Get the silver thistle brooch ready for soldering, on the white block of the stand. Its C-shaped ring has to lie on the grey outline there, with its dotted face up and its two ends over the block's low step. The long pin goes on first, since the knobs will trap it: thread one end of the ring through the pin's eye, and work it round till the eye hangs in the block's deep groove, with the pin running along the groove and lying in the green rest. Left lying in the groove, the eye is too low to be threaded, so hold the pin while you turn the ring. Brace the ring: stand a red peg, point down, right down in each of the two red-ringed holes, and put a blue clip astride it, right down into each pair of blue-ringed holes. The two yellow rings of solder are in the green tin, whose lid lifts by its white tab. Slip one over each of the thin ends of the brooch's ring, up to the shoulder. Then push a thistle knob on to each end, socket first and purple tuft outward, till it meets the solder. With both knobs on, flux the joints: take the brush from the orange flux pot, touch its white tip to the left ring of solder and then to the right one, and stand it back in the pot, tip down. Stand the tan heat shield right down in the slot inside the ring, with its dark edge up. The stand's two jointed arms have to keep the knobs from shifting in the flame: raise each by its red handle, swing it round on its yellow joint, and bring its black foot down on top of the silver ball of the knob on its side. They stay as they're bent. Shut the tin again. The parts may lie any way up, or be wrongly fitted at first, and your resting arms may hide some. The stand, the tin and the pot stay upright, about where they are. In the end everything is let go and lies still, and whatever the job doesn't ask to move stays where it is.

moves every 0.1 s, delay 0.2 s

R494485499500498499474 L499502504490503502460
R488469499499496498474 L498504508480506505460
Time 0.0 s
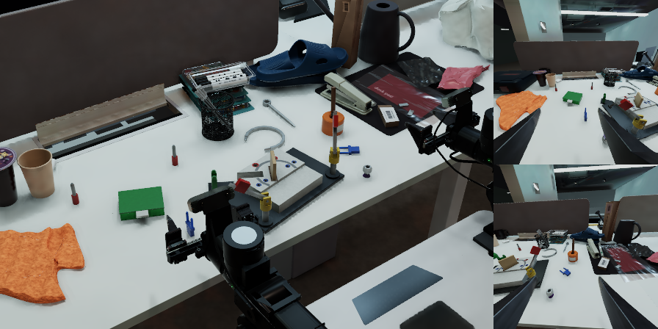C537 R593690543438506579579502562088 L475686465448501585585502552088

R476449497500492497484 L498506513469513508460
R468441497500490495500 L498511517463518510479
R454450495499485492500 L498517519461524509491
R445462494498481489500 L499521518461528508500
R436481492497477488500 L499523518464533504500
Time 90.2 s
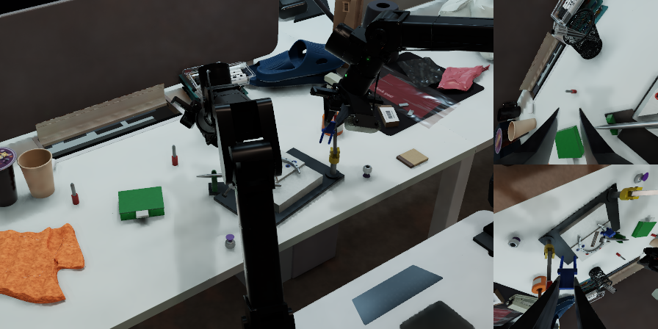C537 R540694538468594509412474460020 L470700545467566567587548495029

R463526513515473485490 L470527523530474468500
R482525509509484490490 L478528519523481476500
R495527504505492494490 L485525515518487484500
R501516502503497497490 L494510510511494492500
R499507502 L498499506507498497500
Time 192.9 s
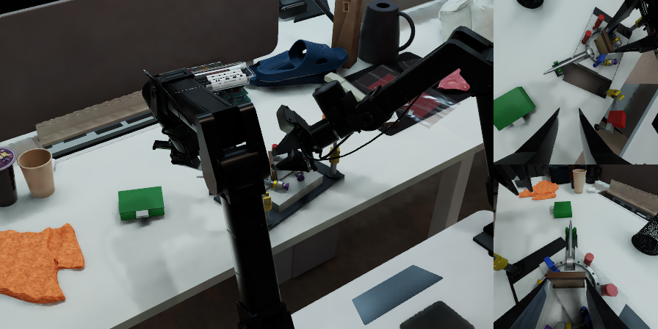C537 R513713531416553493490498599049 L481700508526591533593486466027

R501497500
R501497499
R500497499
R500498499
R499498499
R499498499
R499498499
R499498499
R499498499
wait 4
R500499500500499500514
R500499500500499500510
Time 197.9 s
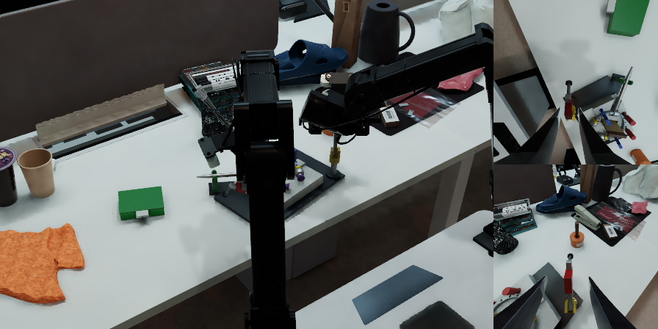C537 R548696550501554584600499499059 L498700498484599496470499595027

hold
R500500500500500500460
R500500500500500500460
R500500500500500500461
R500500500500500500480
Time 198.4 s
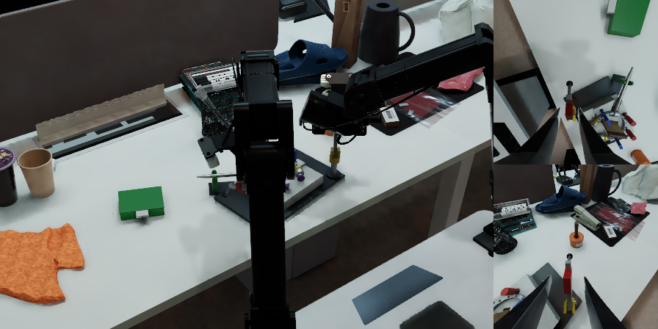C537 R548696551502554584600499499027 L498700498484599495470500595027

R500500500500500500493
hold
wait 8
R497501501497491500500
R494501502495483499500
R490503502492476498500
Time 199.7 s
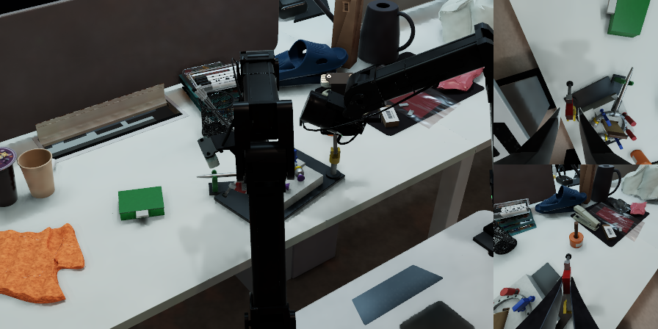C537 R548696551500554584600499501010 L497700497484599495470500595027

R488503501492473497500
R487504500492471497500
R486504498492470496500
R486503496494470496500
R486503494496469496500
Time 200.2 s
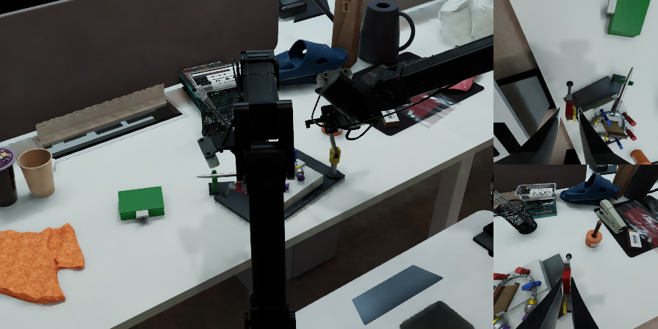C537 R544698551471564571592499539010 L497700497484599495470500595027

R487502492498469497500
R487501491499469498500
R489501489500469499500
R489500488501469500500
R490500486501469500500
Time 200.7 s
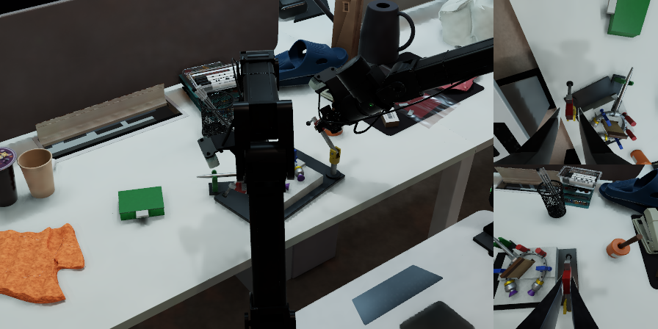C537 R539699548446569549566499575010 L497700497484599495470500595027

R491500486501469500500
R493500485501468501500
R494500485501468501500
R495500484501468501500
R496500484501469501500
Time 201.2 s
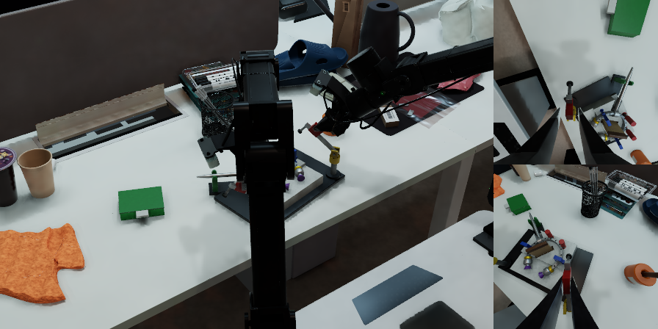C537 R537699542430568520526499596010 L497700497484599495470500595027

R497501484501470500500
R498501484501470499500
R497505486502474492500
R495508486504477486500
R495511488506481481500
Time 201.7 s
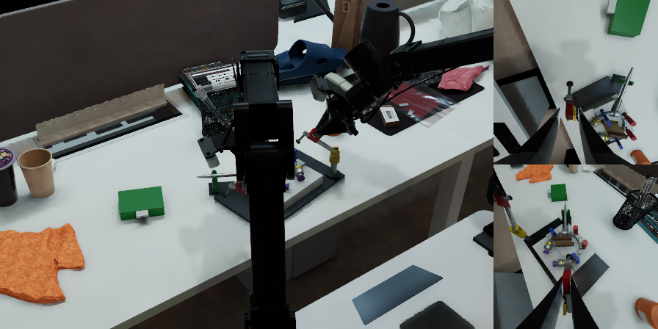C537 R536699537431571489484499599010 L497700497484599495470500595027

R495512488507482479500
R496513490507486479500
R497513492508490480500
R498511495507495483500
R498510497506497485500
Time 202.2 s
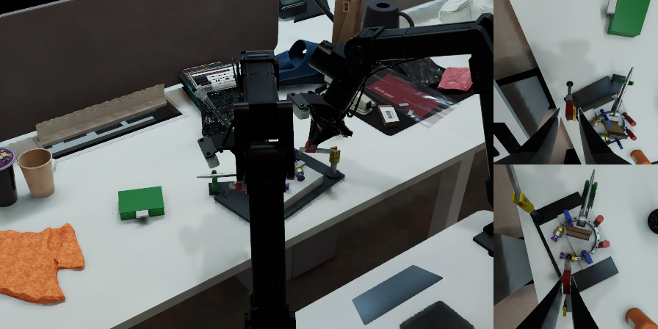C537 R535705533462591485461499592010 L497700497484599495470500595027

R498509498505499487500
R498509499505500487500
R499506500503500493500
R499503499
R499502498
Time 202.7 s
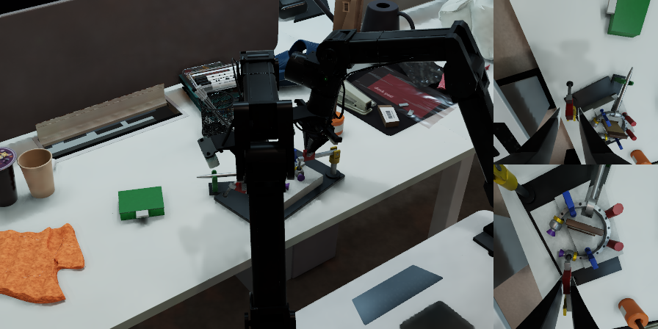C537 R534708532482598493459499591010 L497700497484599495470500595027

R499502498
R499502498
R499502498
R499502498
R499502498
R499502499
R499502499
R499502499
R499502499
R499502499
R499502499500500500516 L500500500500500500480
R499502499500500500516 L500500501500500500480
R500500498499500500511 L500500500500500500489
R501497499
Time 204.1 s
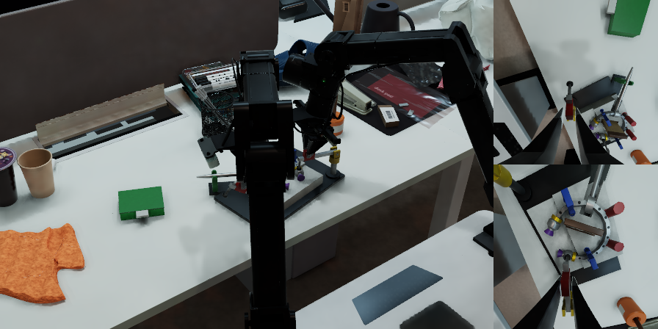C537 R534710533483598494459498591024 L497700497484599495470500595010

R501497499
R501497499
R501498499
hold
hold
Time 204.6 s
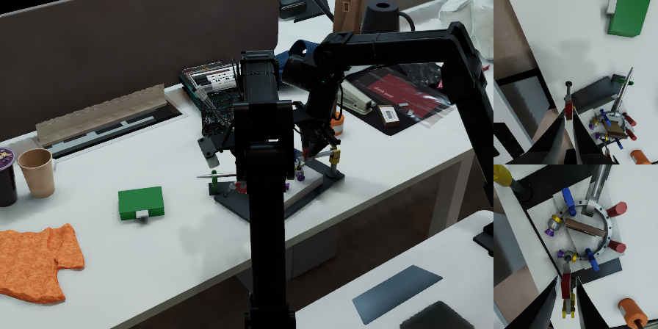C537 R534710532483598493459499591025 L497700497484599495470500595010

R503487501 L499500504499509502500
R505477501500501501500 L498500508499519504500
R507481501499502502500 L497499512499526507500
R508491499499503503500 L498499513499529508500
R520496499497509508500 L498500513500531509500
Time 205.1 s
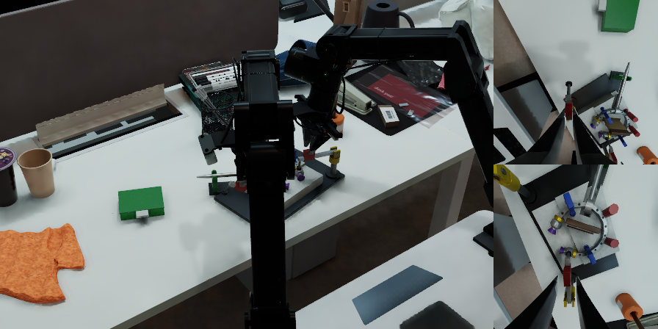C537 R535703533481598493460498591025 L497700500481598498486499599010

R529493499497515515500 L498501513500531509500
R541487501496522523500 L500501513501531509500
R547486503497526528500 L501501513501531508500
R548486502497525530500 L502501513502531508500
R545486503498522530500 L503501512502530508500
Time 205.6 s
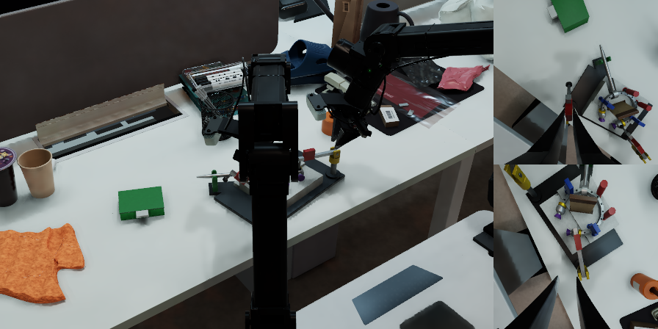C537 R554700531457590496485497599025 L499699505472595511532498595010

R533488503499516524500 L505501512503530508500
R523491502500511517500 L506501512503530507500
R510495501500505509500 L507501511504531507500
R502498501500501504500 L509501511505531506500
R497500501 L510500510505531505500
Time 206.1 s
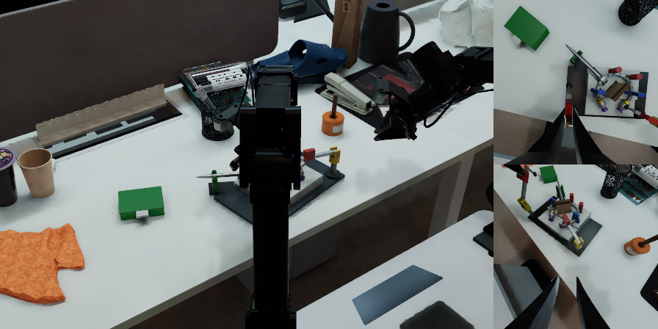C537 R570695531431572509511498599025 L502699510472591530571498570010

R498501501 L510501509505530505500
R498501501 L511501508506530504500
R498501501 L512501507506531503500
R498501501 L513501506507531502500
L513501506507531502500
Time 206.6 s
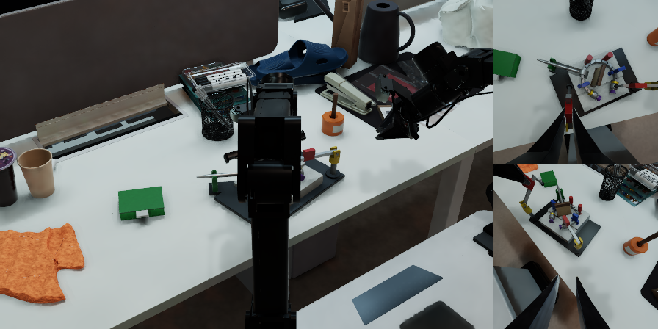C537 R569695532430571509511498599025 L507699512485586548595499531010

L513501505507530501500
L514502504506530501500
L513505505498526502500
L513509507489523503500
L512512507482520504500
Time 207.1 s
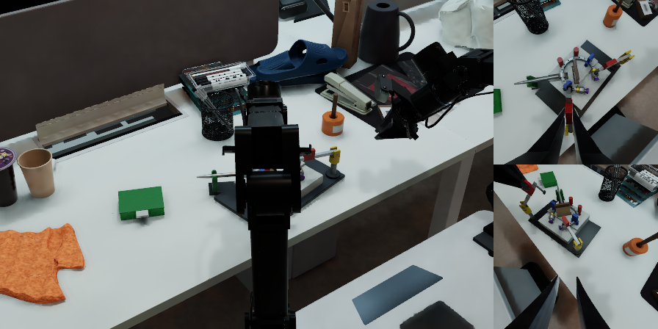C537 R569695532430571509511498599025 L513699512507583555599500487010

L512513507480518505500
L509514505481513506500
L507514505482509507500
L505513504484505506500
L503512503485503506500
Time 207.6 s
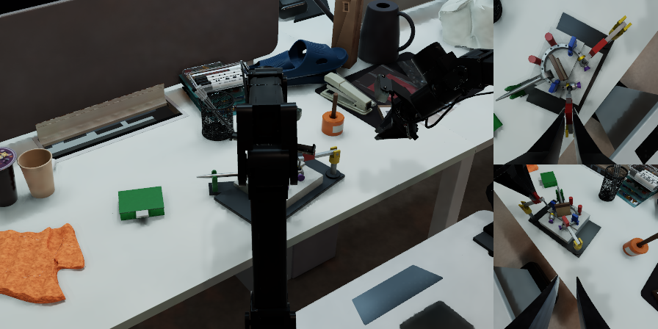C537 R569695532430571509511498599025 L517704514510597524594499465010

L502511502487502505500
L502511502488501505500
L501508501492500503500
L501505501497500501500
L500504501
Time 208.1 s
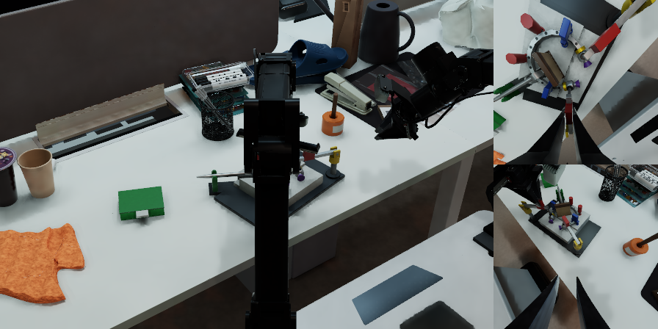C537 R569695532430571509511498599025 L517708515502600504593500463010

L500504501
L501503501
L501503501
L500503501
L501503501
L500503501
L500502501
L501501500
hold
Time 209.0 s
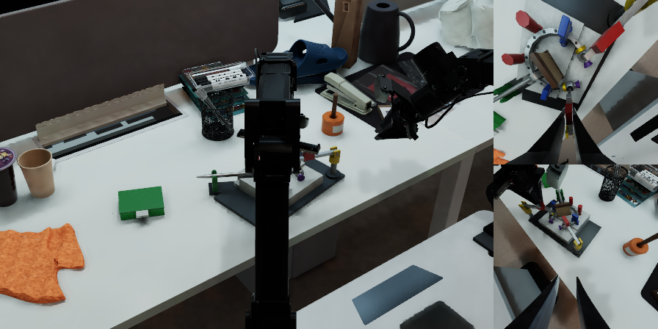C537 R569695532430571509511498599025 L517708515502600504593500463010

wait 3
L500501500
L500503500
L500502500
L500502500
L500502500
L500502500
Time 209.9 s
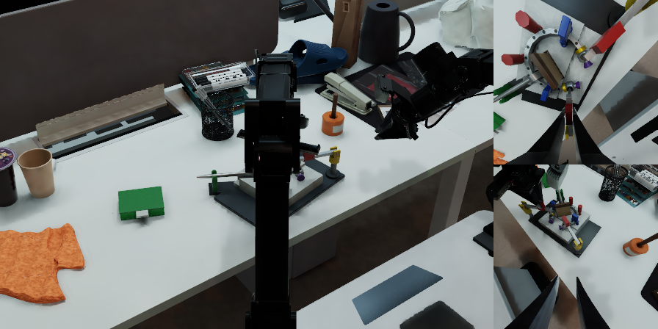C537 R569695532430571509511498599025 L517709515502600504593500463010

L500502500
L500502500
L500502500
L500502500
L500502500
L500502500
L500502500
L500502500
L500502500
L500502500499500500516
L500502500499500500516
L500500500500500500511
L500496500
L500495501
L500495501
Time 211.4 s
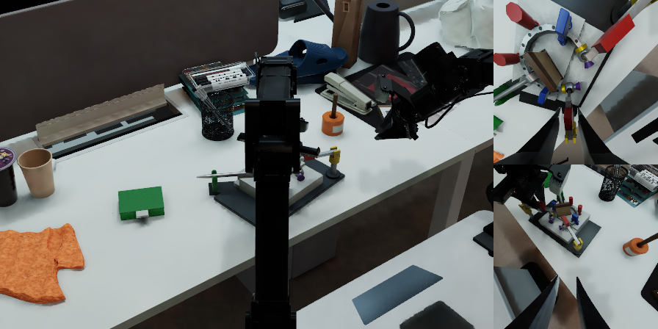C537 R569695532430571509511498599025 L517711515502600503593499463025

L500496501
L500498500
hold
L500488498
L499477497
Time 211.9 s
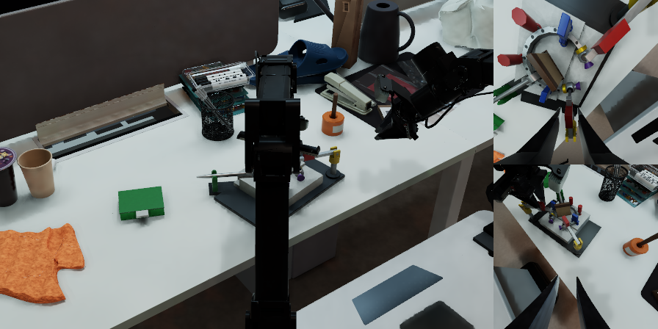C537 R569695532430571509511498599025 L517710515502600504593500463025

L492477481509497494500
L486482465517494489500
L480482460528492486500
L480482462535493486500
L481482461536496489500
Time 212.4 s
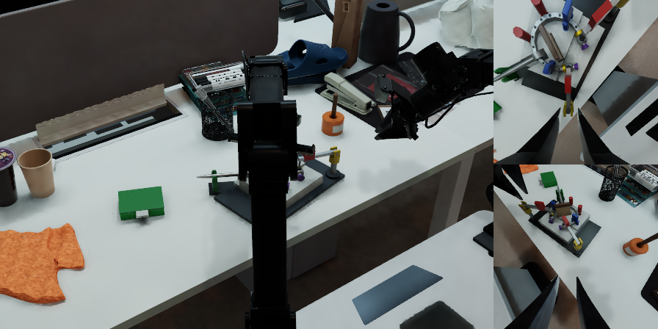C537 R569695532430571509511498599025 L512700502511597521595496470025

L482481463536497492500
L486485473529499496500
L491488482522501498500
L496493495512502499500
L500497501505502500500
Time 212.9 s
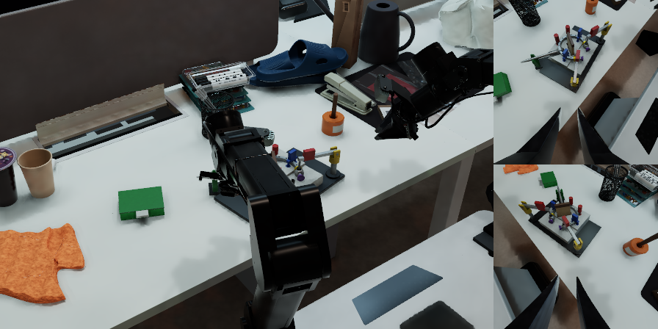C537 R569695532430571509511498599025 L504694483517575564597499475025

L501499504
L501500503
L501500503
L501501503
L501501503
L501500502
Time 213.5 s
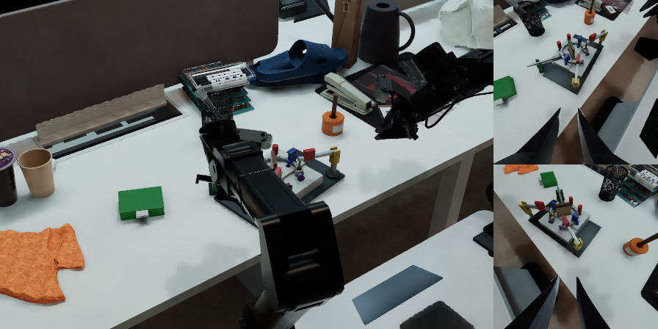C537 R569695532430571509511498599025 L504693483518572567597500474025

hold
hold
hold
hold
hold
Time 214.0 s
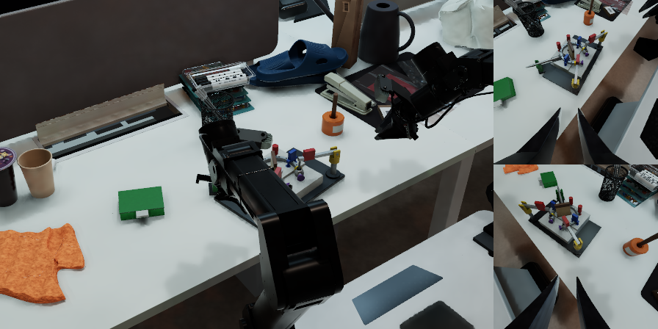C537 R569695532430571509511498599025 L504693484518572567597500474025

hold
hold
hold
hold
hold
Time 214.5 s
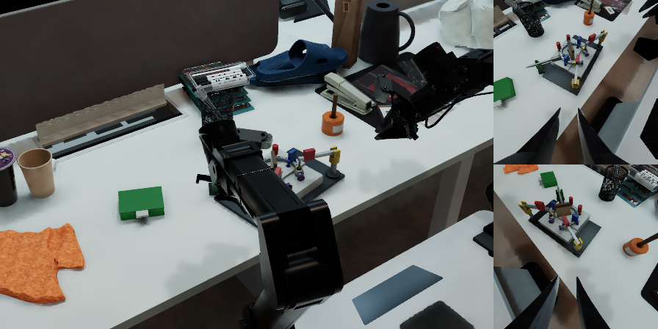C537 R569695532430571509511498599025 L504693484518572567597500474025

hold
hold
hold
hold
hold
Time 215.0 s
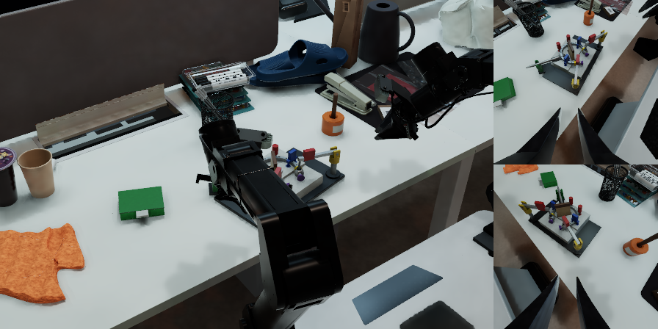C537 R569695532430571509511498599025 L504693484518572567597500474025

done
